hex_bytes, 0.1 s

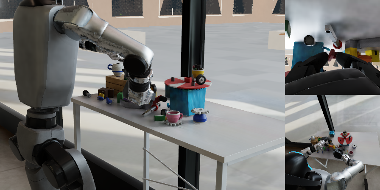R 24 321 1329, 58 57 58, -73 4 68, 15, tips -24 68 123, -23 89 116, -53 38 50. L -10 298 1448, 14 92 -37, 86 7 50, 21, tips 21 69 121, 22 94 123, 50 39 48. Camera 372, 0 22 97, 100 -1 0

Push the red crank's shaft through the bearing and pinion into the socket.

800800800800800800C7D800800800800800800800800800800800800800800800B56800800800800800800800800800
